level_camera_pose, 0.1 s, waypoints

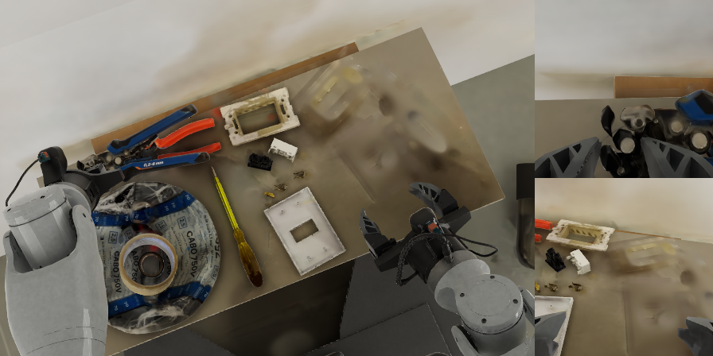R 185 1136 225, -39 58 71, 87 -3 50, 79. L -282 1185 282, -3 87 50, 93 -16 33, 26. Camera 1276, 0 97 23, 100 0 0
R546784306461558571587497550079 L430796320497587550593484533026

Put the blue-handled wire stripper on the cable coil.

L428796309491586550593489536000
